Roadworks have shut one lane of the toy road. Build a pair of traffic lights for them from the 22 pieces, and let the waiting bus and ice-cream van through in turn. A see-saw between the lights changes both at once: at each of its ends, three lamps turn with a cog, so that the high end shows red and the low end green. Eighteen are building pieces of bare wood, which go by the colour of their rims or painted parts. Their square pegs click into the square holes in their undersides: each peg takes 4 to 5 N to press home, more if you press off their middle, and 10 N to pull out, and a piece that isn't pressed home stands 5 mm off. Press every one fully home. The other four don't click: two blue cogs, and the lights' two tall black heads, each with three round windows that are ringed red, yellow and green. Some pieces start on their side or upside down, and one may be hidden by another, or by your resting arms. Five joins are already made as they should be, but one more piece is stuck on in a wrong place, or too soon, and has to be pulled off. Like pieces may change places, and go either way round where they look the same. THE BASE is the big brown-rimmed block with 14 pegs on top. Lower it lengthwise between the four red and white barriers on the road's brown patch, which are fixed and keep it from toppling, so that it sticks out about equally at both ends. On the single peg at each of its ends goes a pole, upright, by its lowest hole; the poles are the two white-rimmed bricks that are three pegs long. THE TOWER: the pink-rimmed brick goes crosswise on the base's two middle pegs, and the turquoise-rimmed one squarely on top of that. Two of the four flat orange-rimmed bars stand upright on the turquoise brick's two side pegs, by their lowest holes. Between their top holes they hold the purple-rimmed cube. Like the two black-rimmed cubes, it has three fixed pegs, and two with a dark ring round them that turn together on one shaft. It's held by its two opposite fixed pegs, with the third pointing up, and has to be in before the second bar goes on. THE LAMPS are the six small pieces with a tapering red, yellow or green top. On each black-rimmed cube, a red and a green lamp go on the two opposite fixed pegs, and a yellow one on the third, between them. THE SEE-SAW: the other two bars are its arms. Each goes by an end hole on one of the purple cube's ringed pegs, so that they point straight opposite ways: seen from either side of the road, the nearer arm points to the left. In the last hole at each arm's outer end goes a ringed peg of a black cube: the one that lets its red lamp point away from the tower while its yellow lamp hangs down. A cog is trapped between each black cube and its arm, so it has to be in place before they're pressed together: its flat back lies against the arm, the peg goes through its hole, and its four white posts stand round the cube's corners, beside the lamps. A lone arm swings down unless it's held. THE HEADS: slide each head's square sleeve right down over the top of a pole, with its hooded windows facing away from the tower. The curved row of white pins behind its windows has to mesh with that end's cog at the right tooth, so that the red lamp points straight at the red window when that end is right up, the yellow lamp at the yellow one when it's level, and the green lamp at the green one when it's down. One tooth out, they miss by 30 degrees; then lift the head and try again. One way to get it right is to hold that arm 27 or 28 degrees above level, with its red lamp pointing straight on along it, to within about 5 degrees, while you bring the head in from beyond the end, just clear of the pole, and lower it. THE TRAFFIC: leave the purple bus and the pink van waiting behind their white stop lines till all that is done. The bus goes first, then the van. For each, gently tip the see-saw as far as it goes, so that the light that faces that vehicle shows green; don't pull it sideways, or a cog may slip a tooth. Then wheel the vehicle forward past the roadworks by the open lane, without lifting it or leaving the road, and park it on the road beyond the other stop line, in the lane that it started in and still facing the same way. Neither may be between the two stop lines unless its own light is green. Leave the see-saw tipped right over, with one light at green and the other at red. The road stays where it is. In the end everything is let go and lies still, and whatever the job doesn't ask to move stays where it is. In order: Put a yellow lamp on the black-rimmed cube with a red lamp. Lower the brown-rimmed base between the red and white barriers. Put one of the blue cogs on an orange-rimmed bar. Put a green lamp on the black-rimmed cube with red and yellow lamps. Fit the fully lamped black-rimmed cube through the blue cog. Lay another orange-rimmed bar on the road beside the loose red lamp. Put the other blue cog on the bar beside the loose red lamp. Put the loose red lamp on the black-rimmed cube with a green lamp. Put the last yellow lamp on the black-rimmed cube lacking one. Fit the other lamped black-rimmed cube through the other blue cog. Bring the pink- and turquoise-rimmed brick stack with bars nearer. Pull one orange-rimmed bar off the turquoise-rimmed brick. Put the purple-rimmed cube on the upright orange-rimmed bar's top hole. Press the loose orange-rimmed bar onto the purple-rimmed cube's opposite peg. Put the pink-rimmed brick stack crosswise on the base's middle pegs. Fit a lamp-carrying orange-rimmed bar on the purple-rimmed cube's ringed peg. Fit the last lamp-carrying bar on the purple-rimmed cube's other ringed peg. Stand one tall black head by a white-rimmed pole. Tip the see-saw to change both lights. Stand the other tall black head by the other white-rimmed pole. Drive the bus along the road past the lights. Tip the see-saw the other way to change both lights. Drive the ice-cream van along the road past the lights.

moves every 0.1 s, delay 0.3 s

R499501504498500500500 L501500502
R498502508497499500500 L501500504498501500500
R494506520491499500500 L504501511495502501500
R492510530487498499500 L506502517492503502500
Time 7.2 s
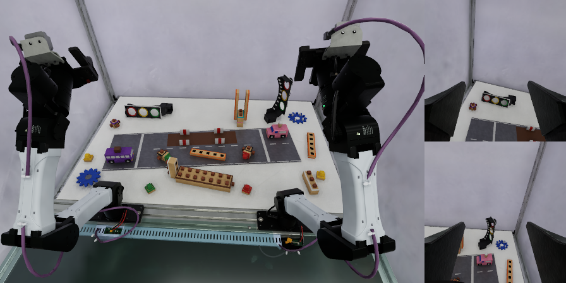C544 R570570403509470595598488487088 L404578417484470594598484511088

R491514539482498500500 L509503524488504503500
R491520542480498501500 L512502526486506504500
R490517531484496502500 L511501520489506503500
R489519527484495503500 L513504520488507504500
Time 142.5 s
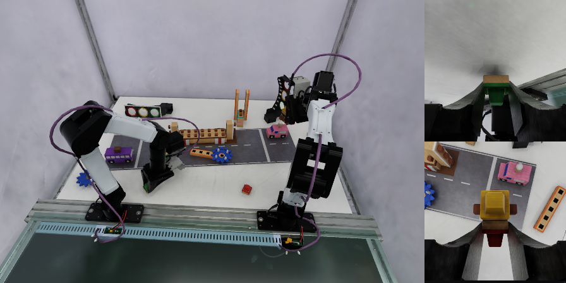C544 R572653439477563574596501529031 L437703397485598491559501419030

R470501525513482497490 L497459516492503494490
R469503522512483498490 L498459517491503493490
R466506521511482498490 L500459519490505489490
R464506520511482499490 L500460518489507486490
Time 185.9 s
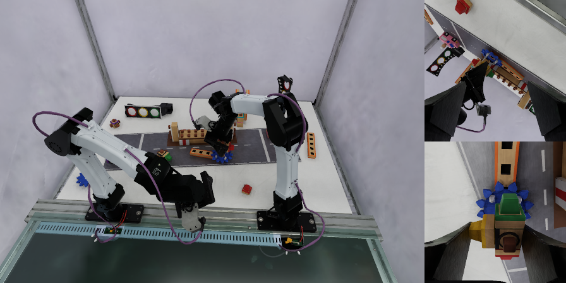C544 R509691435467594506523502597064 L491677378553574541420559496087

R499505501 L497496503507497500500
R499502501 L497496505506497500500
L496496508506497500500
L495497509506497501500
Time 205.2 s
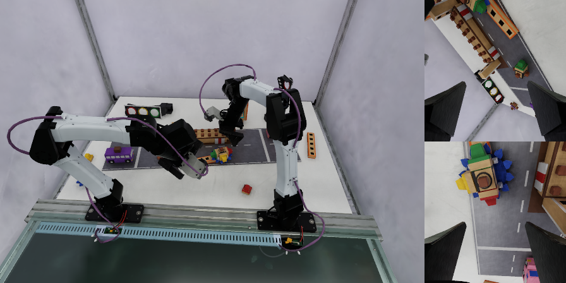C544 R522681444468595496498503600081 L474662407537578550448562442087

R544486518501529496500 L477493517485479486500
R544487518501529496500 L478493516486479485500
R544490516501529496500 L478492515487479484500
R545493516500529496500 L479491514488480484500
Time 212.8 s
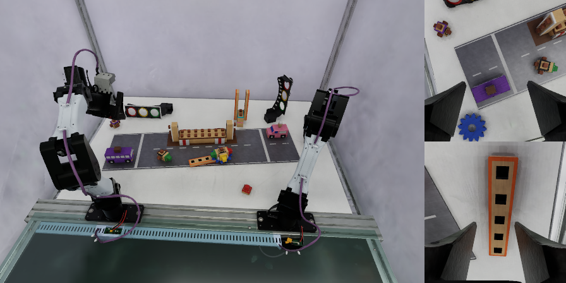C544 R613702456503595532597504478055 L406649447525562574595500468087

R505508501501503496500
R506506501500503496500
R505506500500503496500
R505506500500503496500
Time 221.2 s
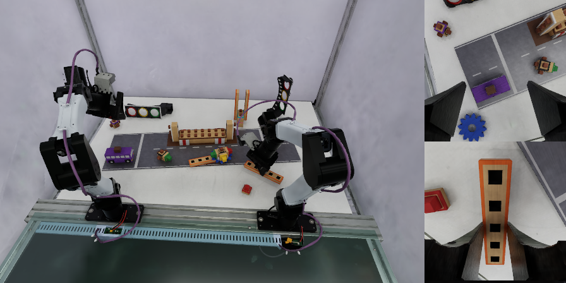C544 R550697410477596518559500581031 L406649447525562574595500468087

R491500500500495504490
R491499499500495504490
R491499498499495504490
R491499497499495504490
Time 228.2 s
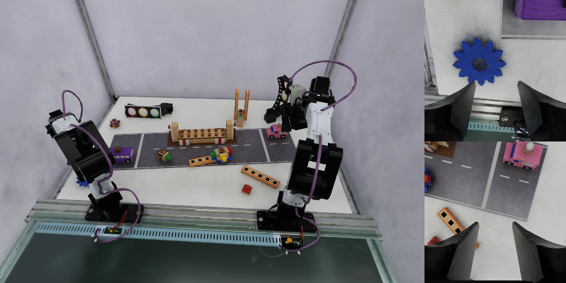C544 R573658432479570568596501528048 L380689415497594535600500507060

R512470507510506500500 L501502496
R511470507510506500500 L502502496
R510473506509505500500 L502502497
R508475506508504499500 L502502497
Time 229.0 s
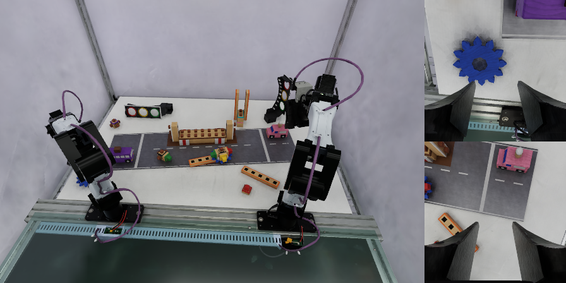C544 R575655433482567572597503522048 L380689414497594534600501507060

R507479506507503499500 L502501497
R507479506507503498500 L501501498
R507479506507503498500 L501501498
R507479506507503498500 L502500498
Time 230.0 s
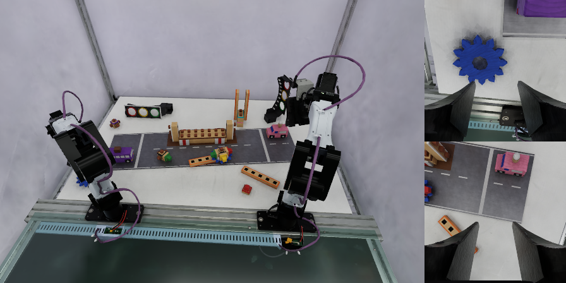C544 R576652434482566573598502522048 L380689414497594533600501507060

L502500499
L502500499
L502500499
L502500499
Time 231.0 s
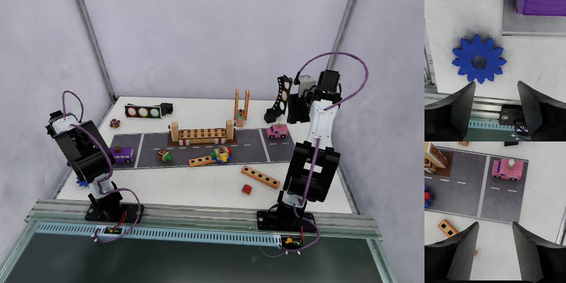C544 R577649435484563576598501519048 L380689413497595533600501507060

L499502500
L499505500
L499512501
L498518502
L496520505502499501500
L494519507503499502500
L493512509504499502500
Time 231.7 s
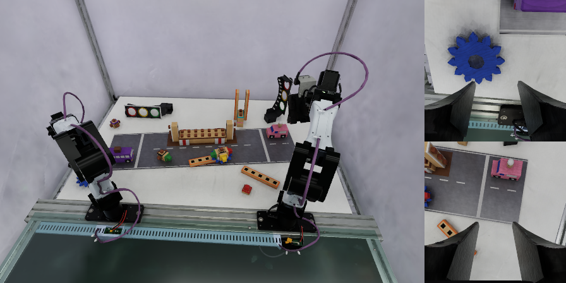C544 R577649435485563576598500519048 L381692412498595531600499507060

L492509510504499502500
L493508510504499502500
L494509509503499502500
L496510507503499501500
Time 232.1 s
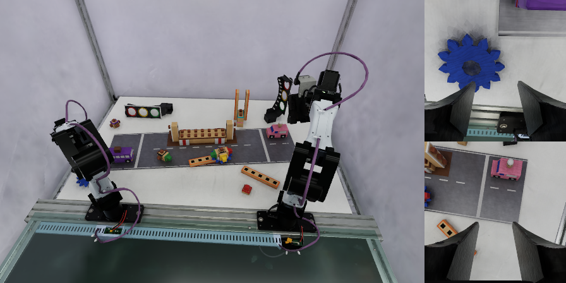C544 R577649435485563576598500519048 L382697412499595530600499507060

L496507507503499501500
L496507507503499501500
L496507508503499501500
L496506507
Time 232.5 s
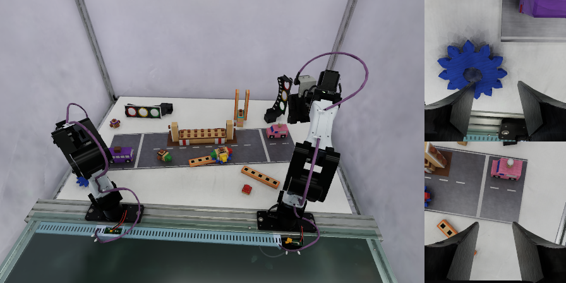C544 R577649435485563576598500519048 L381700413499595531600499507060

L497507506
L498506505
L497502506
L497501506502498501500
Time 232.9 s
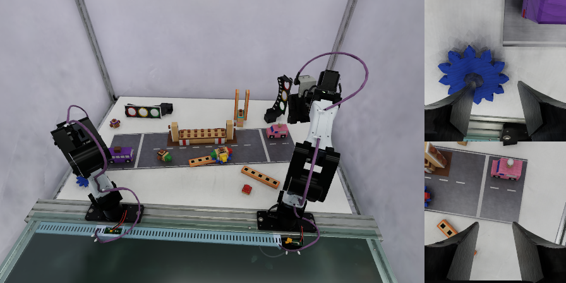C544 R577649435485563576598500519048 L380702414498595532600500506060

L498500505
L498500505
L498500504
L497500503
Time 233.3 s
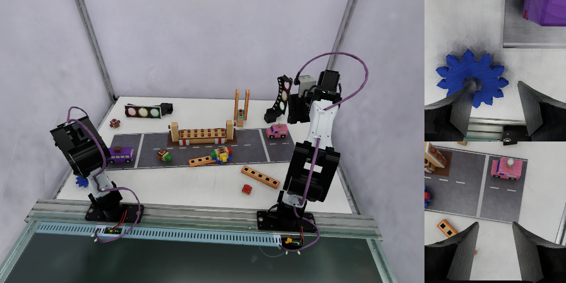C544 R577649435485563576598500519048 L380703414498595532600500506060

L497500503
L497500503
L497500503
L497500503
L497500503
L498500502
hold
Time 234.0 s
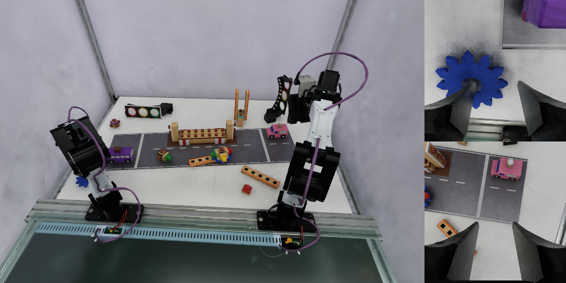C544 R577649435485563576598500519048 L381703414498595532600500507060

hold
hold
L499501500500500500460
L500501500500500500460
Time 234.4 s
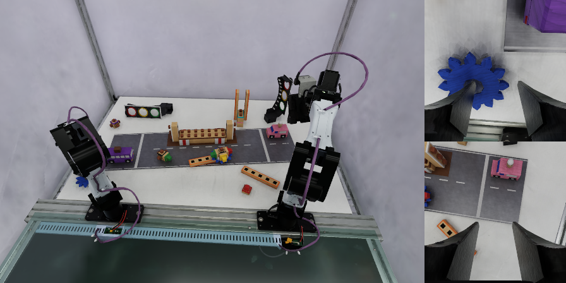C544 R577649435485563576598500519048 L380703415497594533600500508060

L500501500500500500460
L500500500500500500465
L500500500500500500465
L500500500500500500465
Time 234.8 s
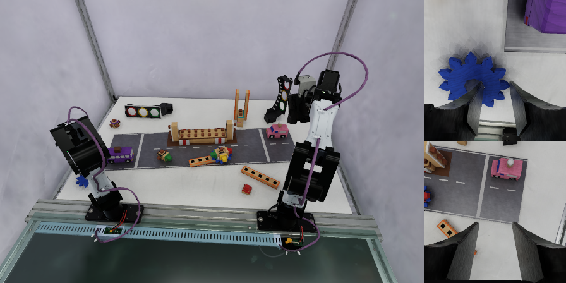C544 R577649435485563576598500519048 L380703415497594533600500508036

hold
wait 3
R496500503502498501523 L500496500
R492499507504496502523 L500491500
R482497516509492503517 L500479500
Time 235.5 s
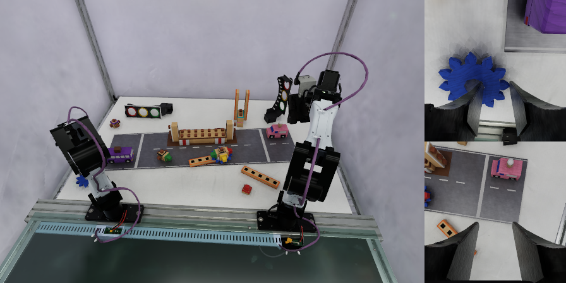C544 R577649435485563576598500519048 L380703415497594533600500508036

R471496523514487505500 L500467501
R461497525517483507500 L499453506502500500490
R456497524518481509500 L498445512505499501490
R466494517515485508500 L501456510504500500490
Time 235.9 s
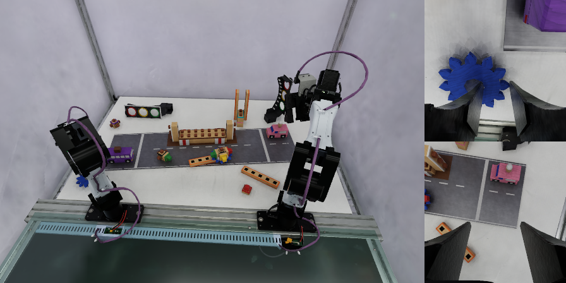C544 R576648437484560579598499521071 L380702415498595532600500508036

R466489514515485507500 L506459513505500498490
R465489511515485507500 L510460517506499497490
R464492508514485507500 L510459521508499497490
R463494504513484507500 L512457529512499497490
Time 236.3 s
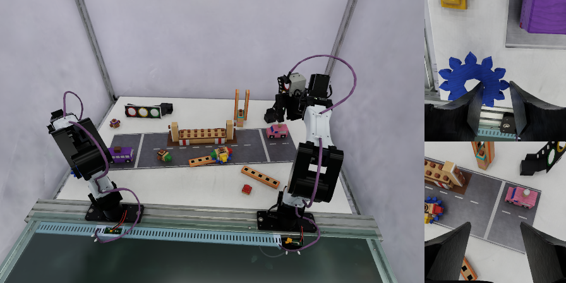C544 R567649443470549582594501534071 L379691418495593535600502509036

R464492502513484506500 L514458531513499496490
R464492500513484506500 L516458534514499495490
R462493497513483506500 L518457537516499494490
R463494494513483506500 L520458539517499493490
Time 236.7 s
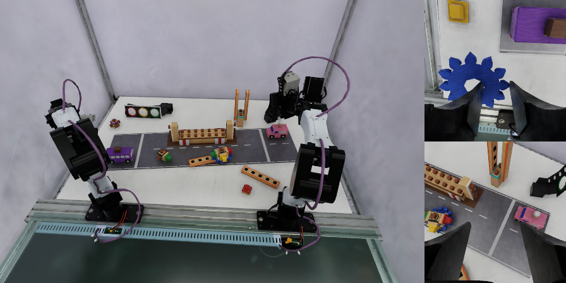C544 R559646447457536583589500546071 L381681423496592540600500510036

R463493492512482506500 L521459540517499492490
R463493489512482506500 L523458542518500491490
R464493487512482505500 L523457545519500491490
R464496485511482505500 L524458545520501491490
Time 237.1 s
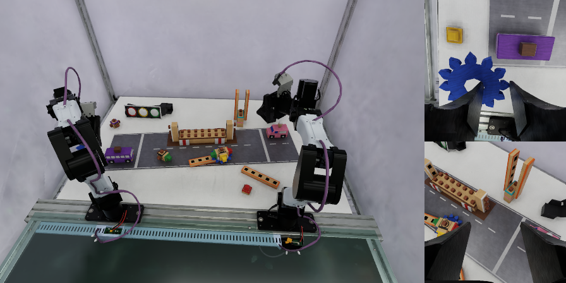C544 R550645448446526580582498557071 L385673431499588548599495510036

R465496482511482505500 L526458544520502490490
R466497479511482505500 L528457544520502489490
R467498477511482504500 L529455544520503489490
R468498474510481504500 L532454543520503488490
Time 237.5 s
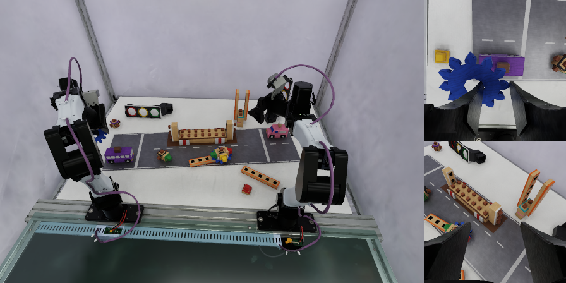C544 R540643446432514572572493570071 L393665442506580560598485509036

R469498473510481503500 L533453541520504488490
R470500471510481503500 L534453539520505487490
R471502469510481503500 L536451537519506487490
R472504466509481502500 L538451536519506486490
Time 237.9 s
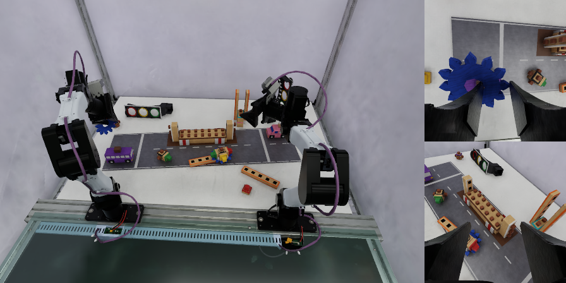C544 R531641442421505561560488579071 L401658451515571568596474506036

R474504466509482502500 L539450534519507486490
R475504465508483501500 L541450531519507485490
R477506466508483501500 L542449528518508485490
R479507467507484501500 L542448526518509485490
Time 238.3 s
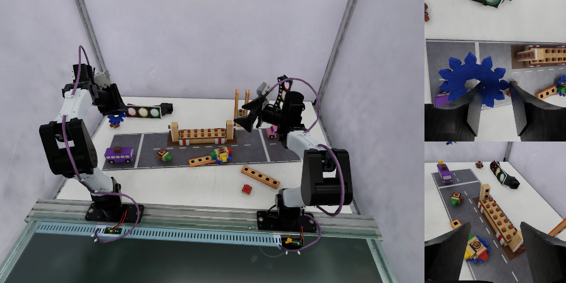C544 R523641435411498547546481587071 L412651459526561575593462499036

R480508473505487501500 L544448523517510484490
R480508479503490501500 L545447520517510483490
R482508484501493500500 L544449517516510484490
R486510490498496500500 L545448513516512484490
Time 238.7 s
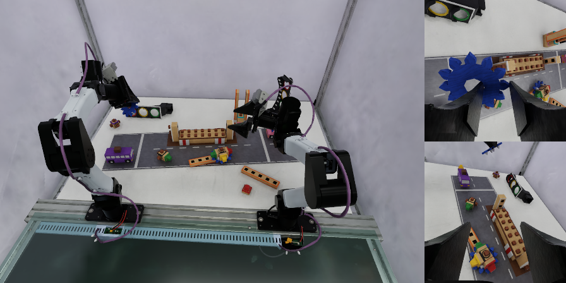C544 R516641427405494531532472591071 L424645465538550578586450490036

R490512496497499500500 L546449510515513483490
R493512500496501500500 L543452508514512484490
R495512502496502500500 L545453504513513484490
R498511503497503500500 L546454500513514484490
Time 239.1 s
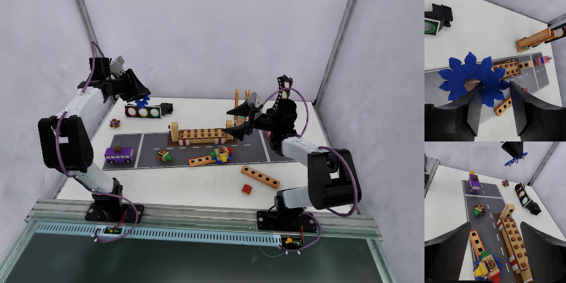C544 R511640422403492522524468592071 L435638468549540577578440481036

R499510502497503500500 L542457498512513485490
R500509502498503500500 L543459494511514484490
R499509502498502500500 L543462491510515484490
R499510502498502499500 L539468490508515486490
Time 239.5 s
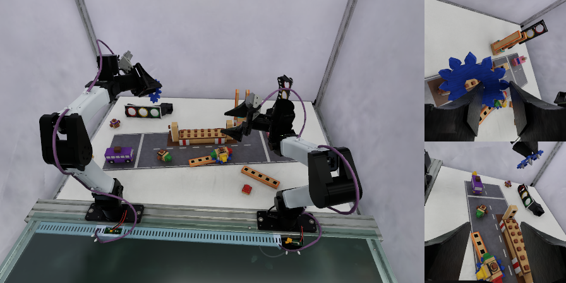C544 R509640422403492521522469592071 L447631469562527574566431470036

R499510502497502499500 L540473486507516486490
R500509501497502499500 L540475482506517485490
R499509501497502500500 L536478482506515487490
R499509501497502500500 L537478478506516487490
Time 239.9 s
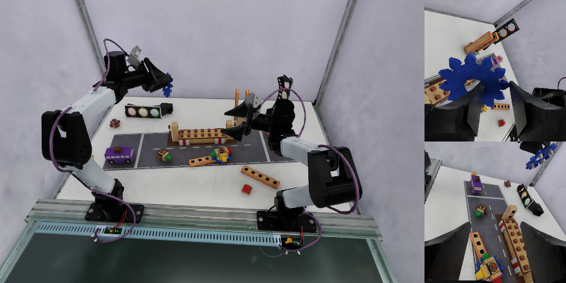C544 R509640422403492521523468592071 L461623467575513565549424458036

R499509501497502500500 L536477475506517486490
R500509501497502500500 L531480476506515488490
R499509501497502500500 L531483472505517488490
R499509501497502500500 L531484469504518488490
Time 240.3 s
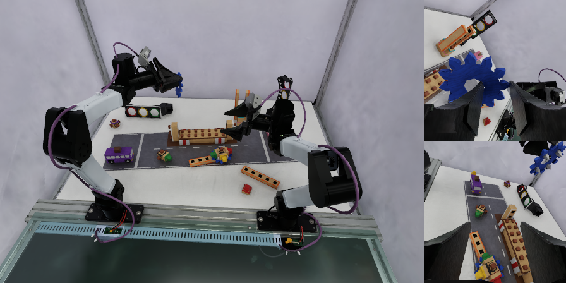C544 R509640422403492521523468592071 L473620462584503554534419452036

R499509501497502500500 L527486471504516489490
R500509501496502500500 L526490466504517489490
R499509501497502500500 L524493463504518489490
R500509501497502500500 L520493465505516490490
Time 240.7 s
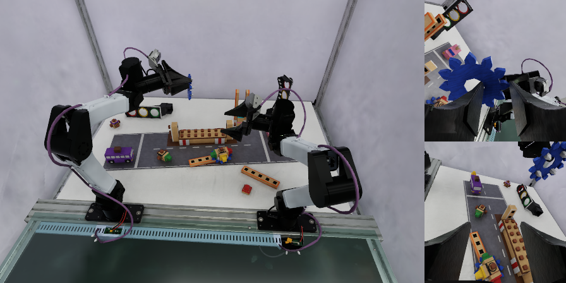C544 R509640422403492521523468592071 L482619454591494540517416449036

R500509501497502500500 L518497462504517490490
R500510500497502500500 L515501460504516490490
R500510500497502499500 L513503461504515490490
R500510500497502499500 L509506464505513492490
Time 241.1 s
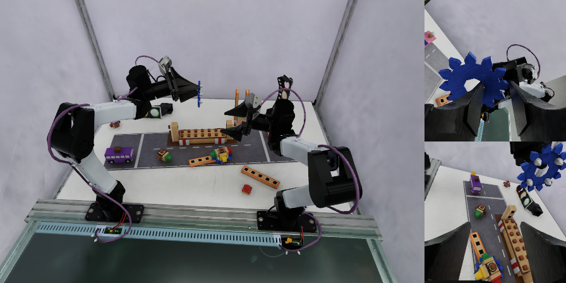C544 R509640422403492521523468592071 L489620446595488527503414450036

R500509500497502499500 L504504470506510493490
R500509500496502500500 L500503474506508494490
R500509500496501500500 L500501478506507494490
R500509500496501500500 L500501482505506495490
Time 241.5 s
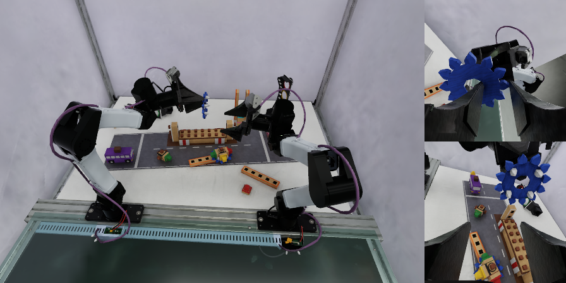C544 R509640422403492522523468592071 L494626434598482512490413453036

R500509499497501500500 L500499486505504496490
R500509499497501500500 L500499488505503496490
R500509499497501500500 L500499490505502497490
R500509499496501499500 L499501490504502497490
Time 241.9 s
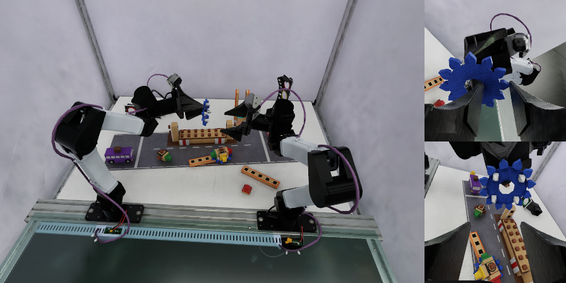C544 R509640422403492522524468592071 L494629429597479507484413453036

R500509499496501499500 L499502491504502498490
R500508499496501500500 L499503491504502498490
R500507500497501500500 L500501493504502498490
R500507500497501500500 L500499494503501498490
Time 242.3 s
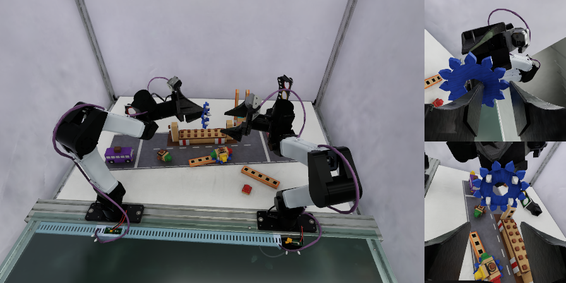C544 R509640422403492522524468592071 L494630426597477504482414452036

R500506500 L500496496503501498490
R500506500 L500496496503500498490
R500506500 L500495497503500498490
R500506500 L500495497503500499490
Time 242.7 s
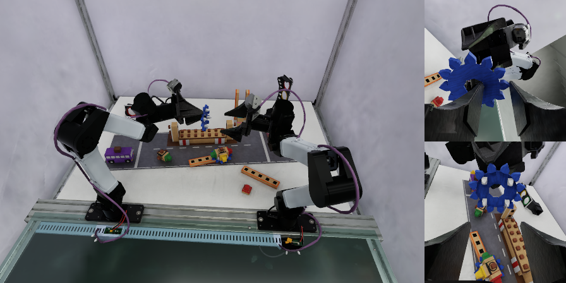C544 R509641422403492522524468592071 L494632425597477503481414452036

R500505500 L500495497503500498490
R500503500 L500495497503500498490
L500495497503500498490
L501495498503500499490
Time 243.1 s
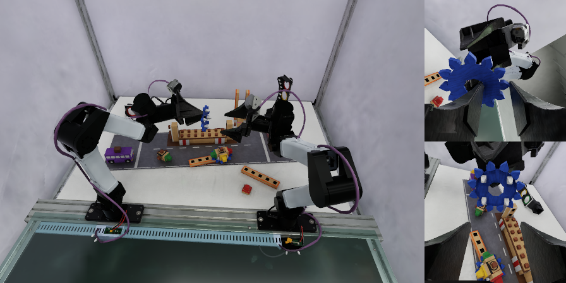C544 R509642422403492523524469592071 L494632425597477503481414453036

L501495498503500499490
L501495498503500499490
L500495499503500499490
L500495499503500499490
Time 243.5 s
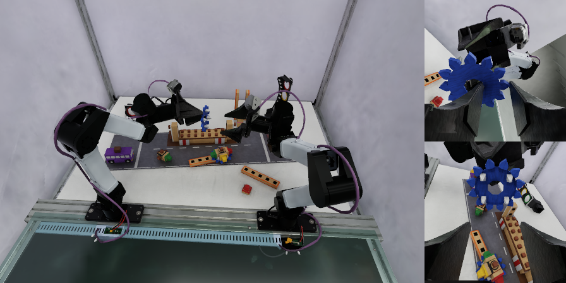C544 R509642422403492523524470592071 L494632425597476503481414452036

L500495499503500499490
L500495499503500499490
L500495499503500499490
L500495499503500499490
L500495499503500499490
L500495499503500499490
L500495499503500499490
L500495499503500499490
L500495499503500499490
L500495499503500499490
L500495499
L500496499
L500496500
R496500500 L500498500
R492500501 L500500500500500500490
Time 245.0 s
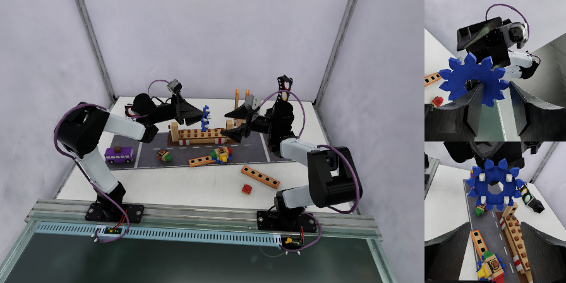C544 R509642422403493523525470592071 L494632424597476502480415451036

R490500503
R490500506499501500500
R490499508
R490496508
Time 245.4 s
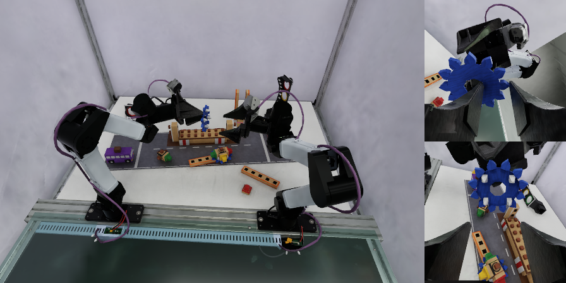C544 R507643421403492522523471593071 L494632424597476502480415451036

R489494508
R490492509502502500500
R489490510503502500500
R489488511503502500500
